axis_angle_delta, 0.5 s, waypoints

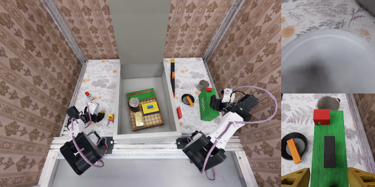R 214 -441 176, 70 -8 -71, -12 -99 -1, 44. L 216 329 46, 69 -36 -63, -46 -89 0, 75. Camera -108 3 845, 50 3 -87, 0 -100 -3

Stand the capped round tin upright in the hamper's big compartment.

right position: 0.0 0.0 0.0; gripper: 4.4
left position: 0.0 0.0 -0.1; rotation: 0.62 0.79 0.00 0.7; gripper: 9.3
